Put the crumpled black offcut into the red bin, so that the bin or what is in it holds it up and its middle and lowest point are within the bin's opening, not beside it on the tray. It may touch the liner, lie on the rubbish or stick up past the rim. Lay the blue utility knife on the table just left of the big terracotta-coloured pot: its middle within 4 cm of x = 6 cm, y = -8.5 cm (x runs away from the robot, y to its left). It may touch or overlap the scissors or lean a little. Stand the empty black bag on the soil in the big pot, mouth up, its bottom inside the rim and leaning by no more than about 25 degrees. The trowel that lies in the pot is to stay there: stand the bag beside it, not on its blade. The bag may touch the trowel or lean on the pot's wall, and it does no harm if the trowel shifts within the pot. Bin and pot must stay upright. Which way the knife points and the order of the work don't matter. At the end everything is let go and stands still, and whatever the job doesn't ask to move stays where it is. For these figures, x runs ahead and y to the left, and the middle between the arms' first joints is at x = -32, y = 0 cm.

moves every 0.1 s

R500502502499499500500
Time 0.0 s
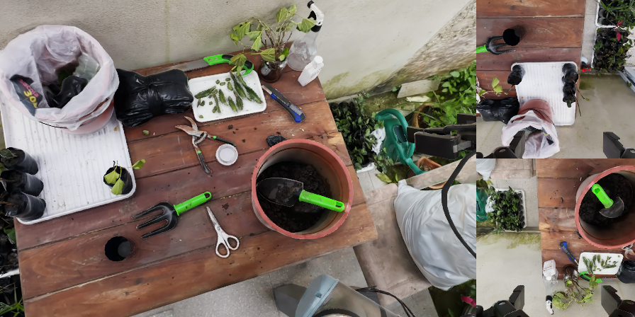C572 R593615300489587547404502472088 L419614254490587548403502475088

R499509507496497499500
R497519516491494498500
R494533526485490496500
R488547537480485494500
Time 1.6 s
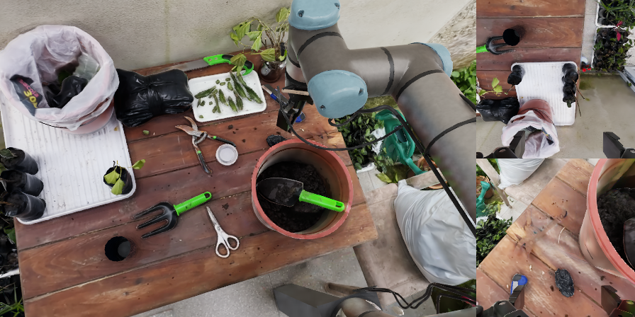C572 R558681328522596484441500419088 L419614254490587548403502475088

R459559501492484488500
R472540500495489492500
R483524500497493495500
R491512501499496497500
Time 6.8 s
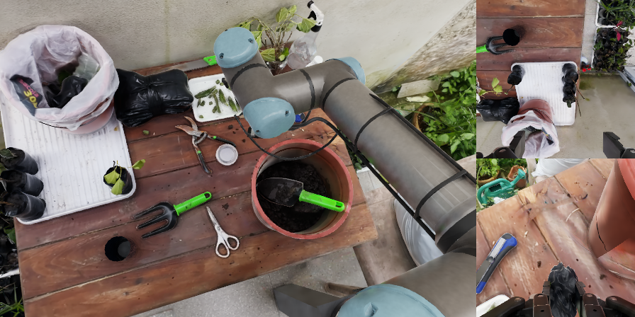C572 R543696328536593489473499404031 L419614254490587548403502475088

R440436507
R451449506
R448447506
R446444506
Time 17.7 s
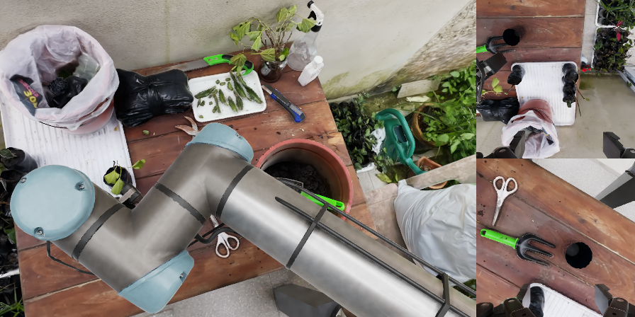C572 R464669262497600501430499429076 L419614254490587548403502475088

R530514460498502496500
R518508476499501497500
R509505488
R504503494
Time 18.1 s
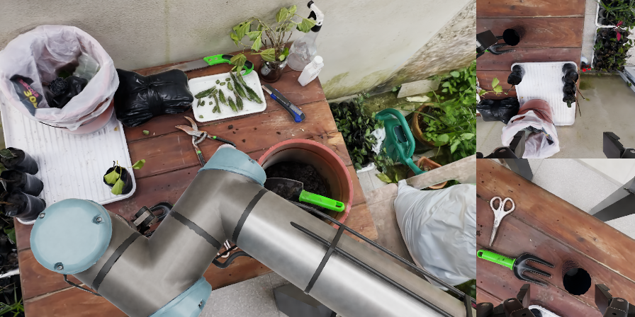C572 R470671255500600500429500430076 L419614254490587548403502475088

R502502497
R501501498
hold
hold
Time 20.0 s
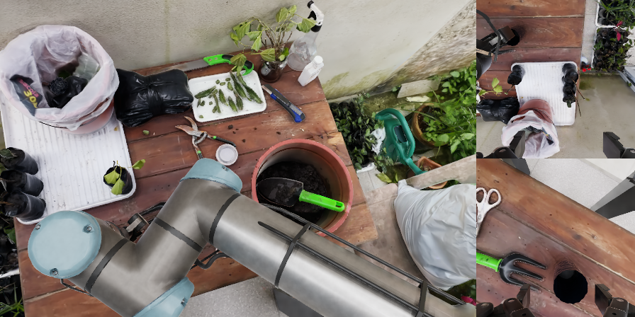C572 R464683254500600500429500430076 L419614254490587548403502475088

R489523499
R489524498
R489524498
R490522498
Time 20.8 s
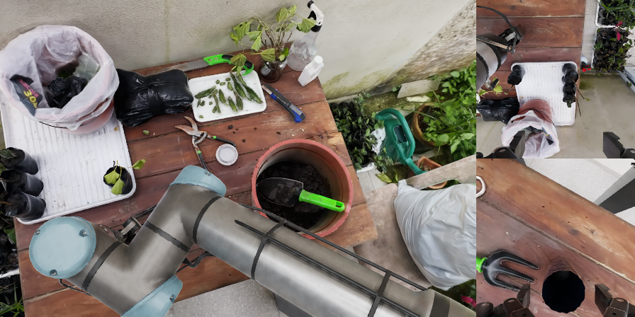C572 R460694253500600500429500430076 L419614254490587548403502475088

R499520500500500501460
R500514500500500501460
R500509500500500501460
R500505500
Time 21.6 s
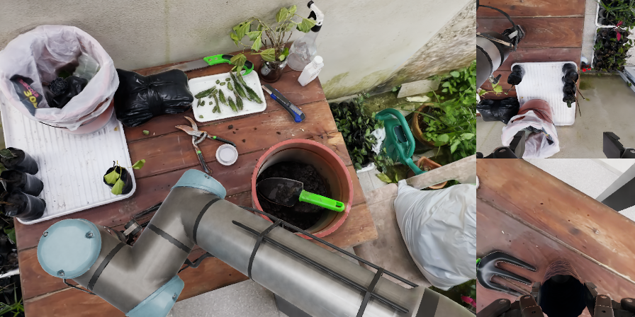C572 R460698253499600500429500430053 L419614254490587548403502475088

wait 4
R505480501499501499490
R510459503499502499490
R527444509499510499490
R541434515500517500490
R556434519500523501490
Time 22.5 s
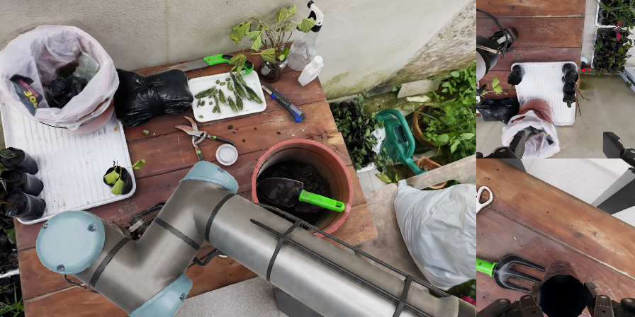C572 R466687255500600500424500435053 L419614254490587548403502475088

R548450516500519501490
R554453517500521500490
R558453518500523500490
R565449520500525500490
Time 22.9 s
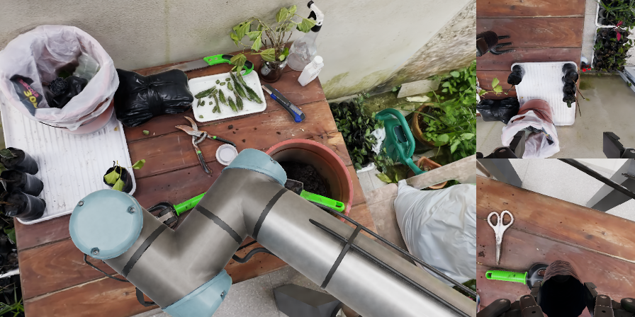C572 R479674259500600500414500449053 L419614254490587548403502475088

R572445522500528500490
R557457517500522500490
R558457518500522500490
R560455518500523500490
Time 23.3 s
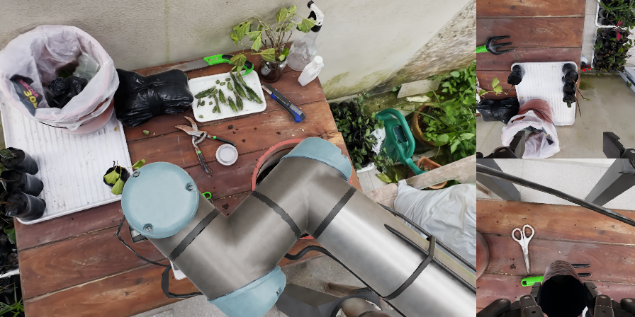C572 R494663264500600500405500468053 L419614254490587548403502475088

R566451520500525500490
R572446522500527500490
R557458517500522500490
R558456518500522500490
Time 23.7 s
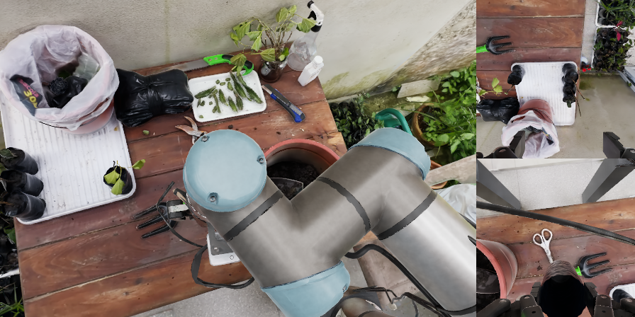C572 R509652269500600500401500488053 L419614254490587548403502475088

R559454519500523500490
R565450521500525500490
R552459516500520500490
R537471511501514500490
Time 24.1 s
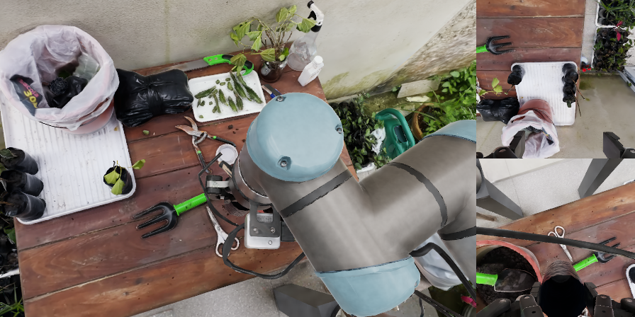C572 R523641274500600500400500506053 L419614254490587548403502475088

R521482506501508500490
R510490503501504500490
R505494502
R502497501
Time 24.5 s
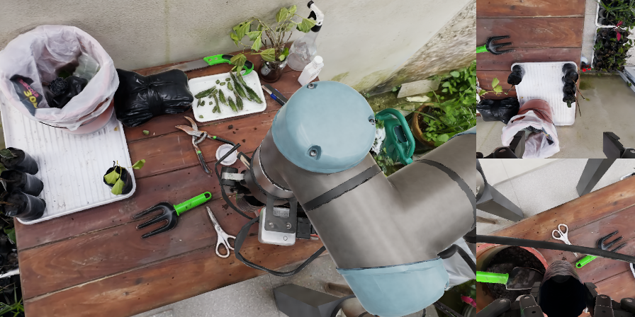C572 R527638275500600500401500511053 L419614254490587548403502475088

R501498501
hold
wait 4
R506501503500504500490
R522503513499514500490
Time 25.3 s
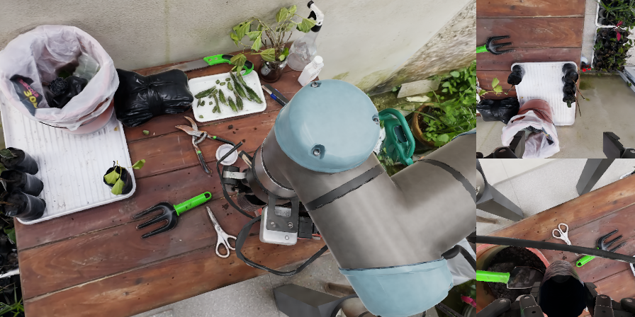C572 R527638275500600501401500512053 L419614254490587548403502475088

R547505525499528500490
R573508535499543500490
R596511539499555500490
R610513538500563500490
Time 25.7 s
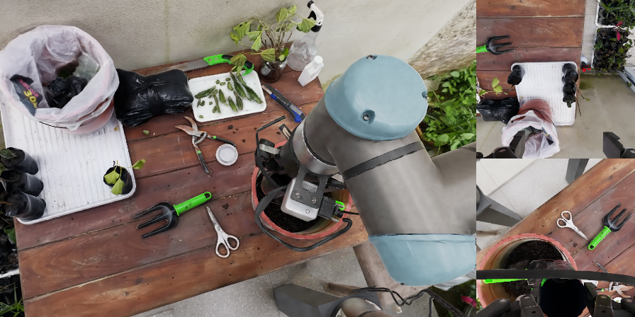C572 R542639283500600500409500542053 L419614254490587548403502475088

R613514531500565500490
R604513522500560500490
R582510513500548500490
R555507507500532500490
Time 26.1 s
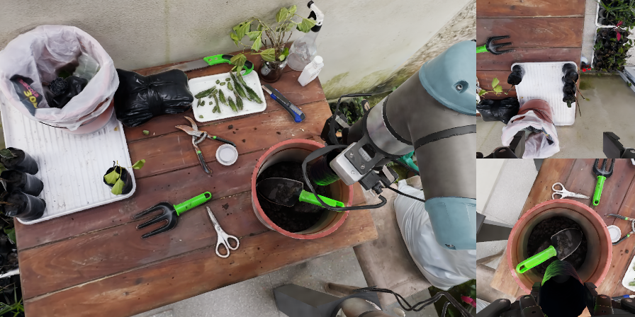C572 R567642290500600500440500580053 L419614254490587548403502475088

R532505503500519500490
R517503501500510500490
R508502500500505500490
R504501500
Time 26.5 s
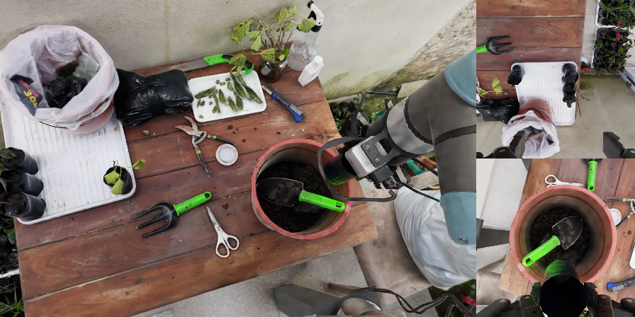C572 R572643290500600500450500587053 L419614254490587548403502475088

R502501499
hold
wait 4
R499506501
R500512501
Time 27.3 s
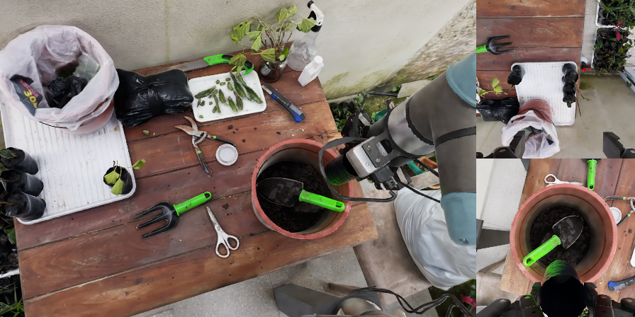C572 R573643290500600500451500587053 L419614254490587548403502475088

R500518501
R500522500
R500519500
R500519500
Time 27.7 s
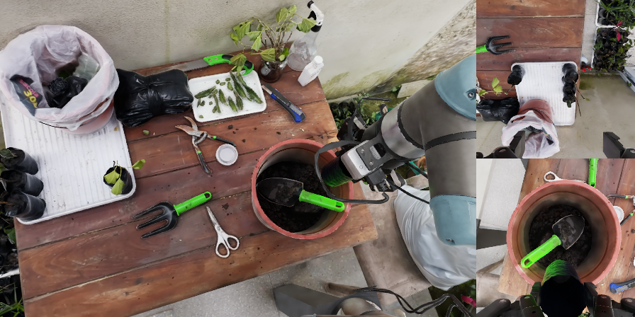C572 R573648290500600500451500587053 L419614254490587548403502475088

R500520500
R500521500
R500523500
R500524500
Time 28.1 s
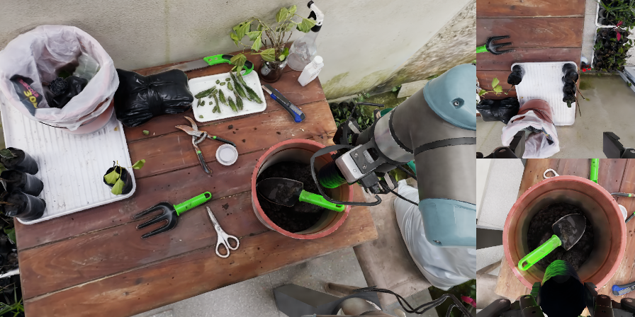C572 R573653290500600500451500587053 L419614254490587548403502475088

R500525500
R500525500
R500521500
R500521500
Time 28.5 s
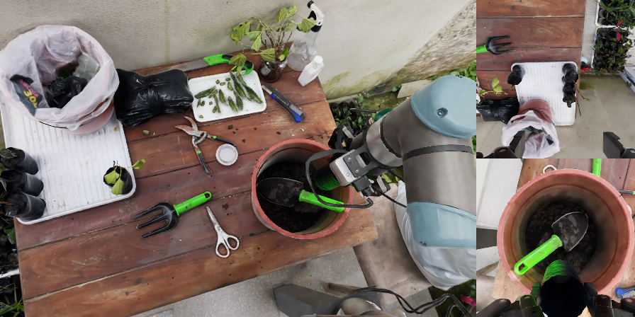C572 R573658290500600500451500587053 L419614254490587548403502475088

R500522500
R500523501
R500524501
R500525501
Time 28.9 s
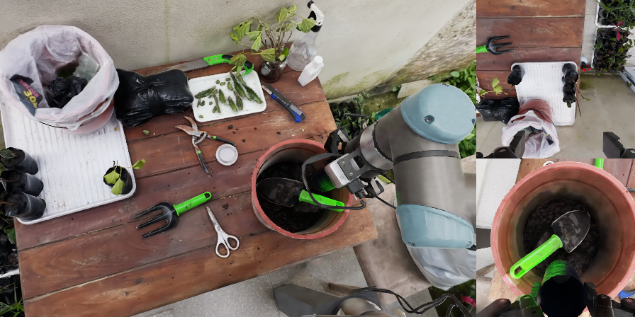C572 R573663290500600500451500587053 L419614254490587548403502475088

R500525500
R500525500
R500521500
R500518500
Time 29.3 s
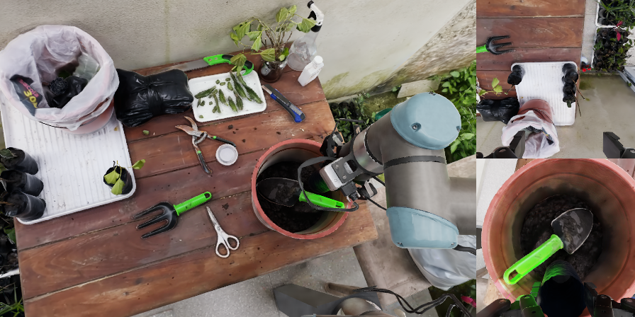C572 R573669290500600500451500587053 L419614254490587548403502475088

R500515500
R500510500500500500517
R500506500500500500517
R500503500500500500517
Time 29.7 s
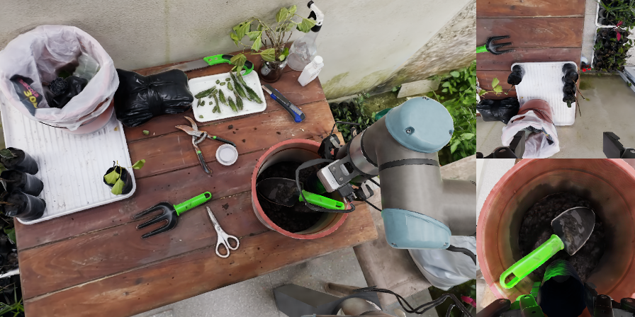C572 R573672290500600500451500587053 L419614254490587548403502475088

R500501500500500500517
R500499500500500500517
R500497500
R500476500
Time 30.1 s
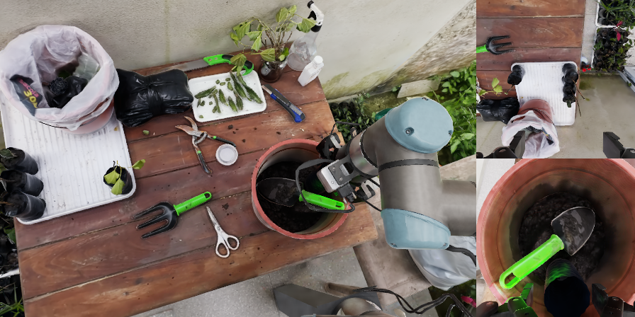C572 R573672290500600500451500587070 L419614254490587548403502475088

R500455500
R500435501
R500421501
R500436500
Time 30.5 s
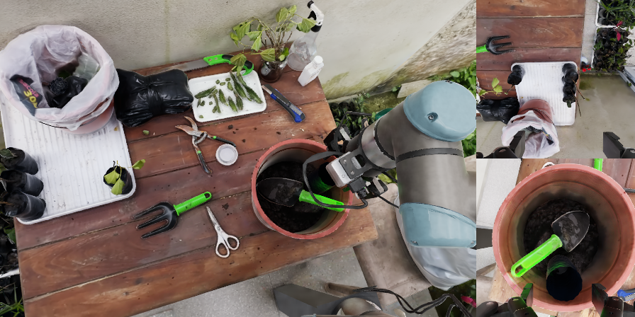C572 R573659290500600500451500587070 L419614254490587548403502475088

R500454500
R500473499
R500486499
R500492500
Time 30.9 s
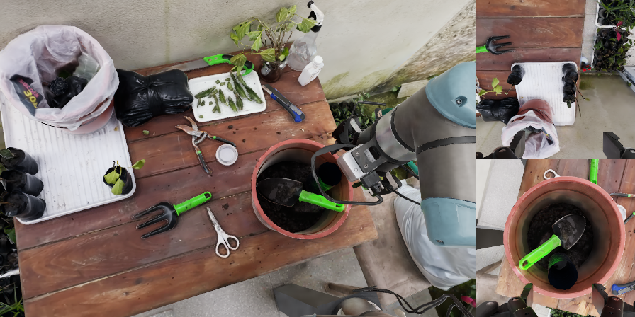C572 R573651290500600500451500587070 L419614254490587548403502475088

R500496500
R500497500
hold
hold
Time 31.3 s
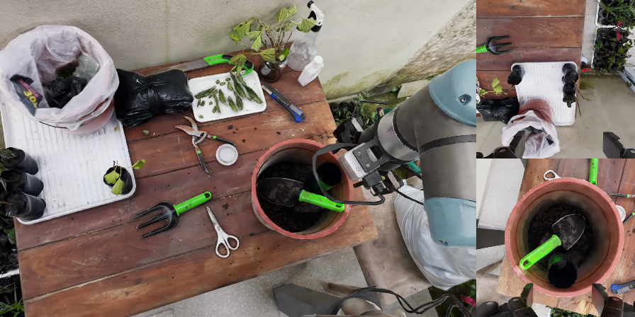C572 R573650290500600500451500587070 L419614254490587548403502475088

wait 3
R500502501500499500500
R500503504500497500500
R500506509500493501500
R499509514500489501500
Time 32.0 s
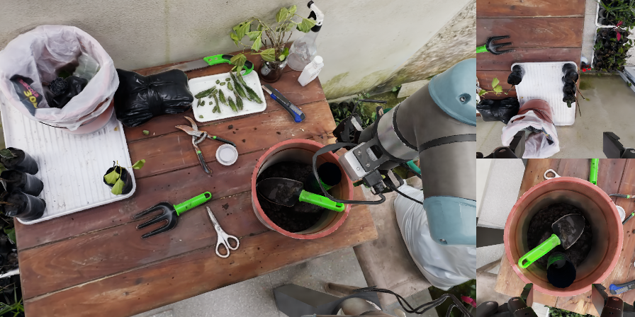C572 R573650291500600501449500586070 L419614254490587548403502475088

R499512520500485501500
R499515526500481501500
R499518532501477501500
R499521537501473501500
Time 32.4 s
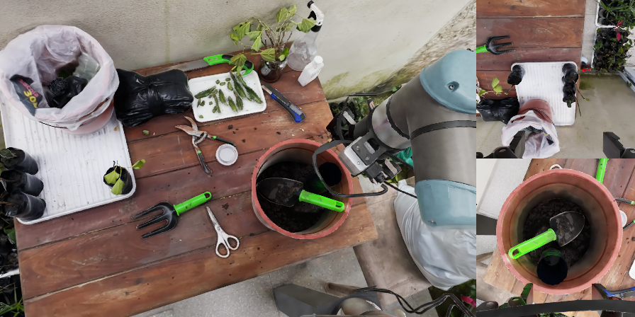C572 R573653297499600501437499577070 L419614254490587548403502475088

R498524542502469502500
R498528545502466502500
R498531548503463502500
R498535550503461502500
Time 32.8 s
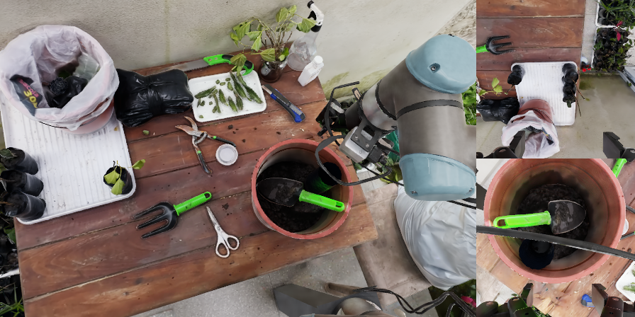C572 R572660307498600502418497557070 L419614254490587548403502475088

R498538551503459501500
R498541551504458501500
R499543551504457501500
R499546551504456501500
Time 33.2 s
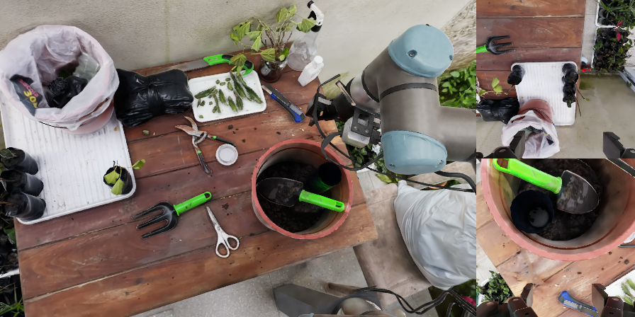C572 R572669319496600504403495525070 L419614254490587548403502475088

R499547550505455501500
R498549548505455500500
R498550546505456500500
R498550543505457500500
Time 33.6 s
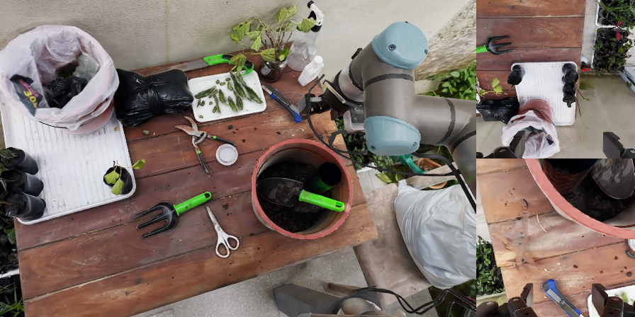C572 R572681331494600506401494488070 L419614254490587548403502475088

R498550541505458500500
R499549537505460500500
R499547534505462499500
R499545531505464499500
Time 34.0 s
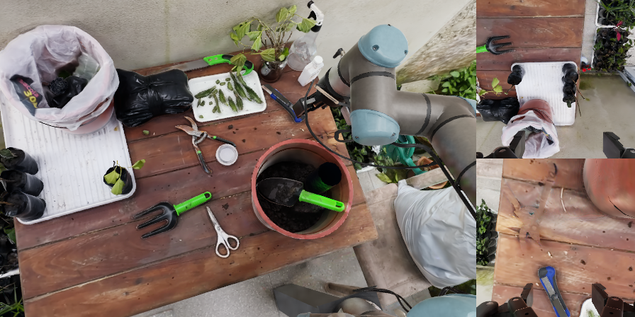C572 R571693340492599507411496456070 L419614254490587548403502475088

R499542527505467499500
R499538524504471499500
R499534520504474499500
R499529517503478500500
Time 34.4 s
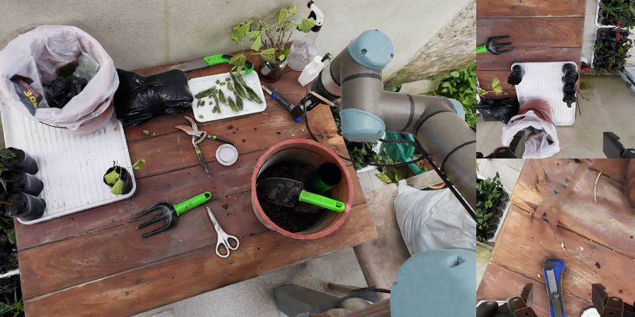C572 R571702346491599509425499434070 L419614254490587548403502475088

R499523513502483500500
R499516509502488500500
R499510506501492500500
R499506504501496500500
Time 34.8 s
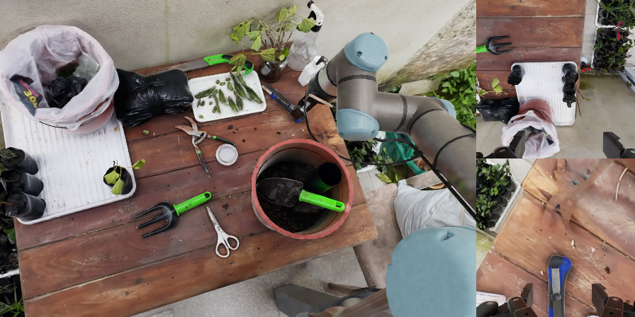C572 R571706348490599509433500426070 L419614254490587548403502475088

R499503502
R499502502
hold
hold
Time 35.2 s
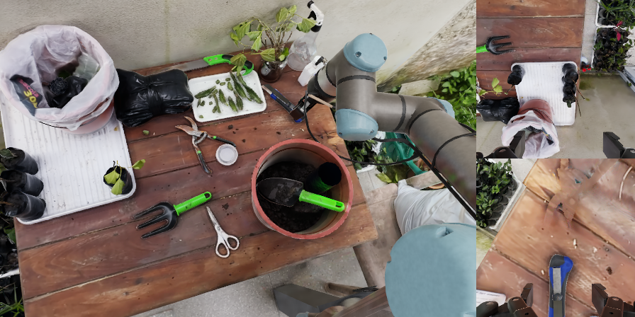C572 R571707349490599509434500425070 L419614254490587548403502475088

hold
hold
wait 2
R500505501500500500483
R499511501499500500483
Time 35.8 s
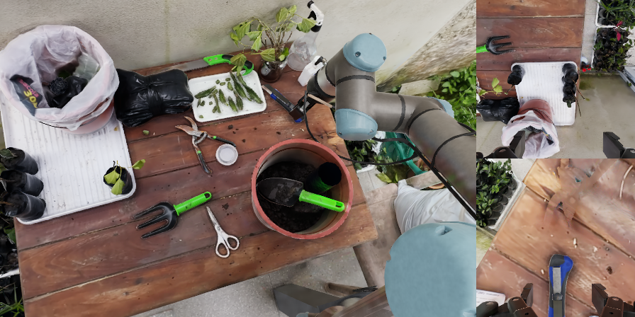C572 R571707349489599509434500425070 L419614254490587548403502475088

R499517503499500500483
R498521503
R498523504500500500492
R498524504
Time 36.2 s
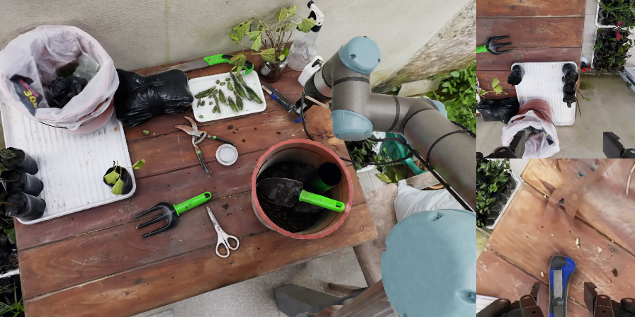C572 R570712350489599509434500425053 L419614254490587548403502475088

R498524504
R498520502
R498517501
R499514501
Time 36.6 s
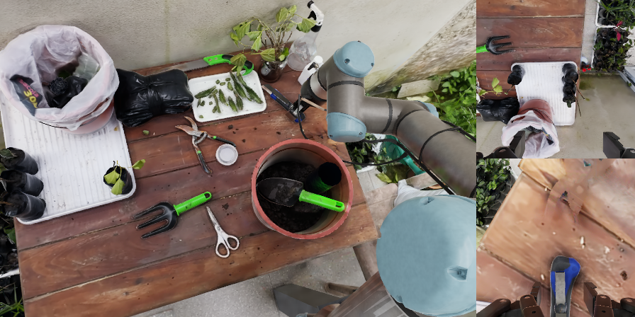C572 R570717351489599509434500425053 L419614254490587548403502475088

R499510500499500500460
R500507500499500500460
R500504499499500500460
R500502500
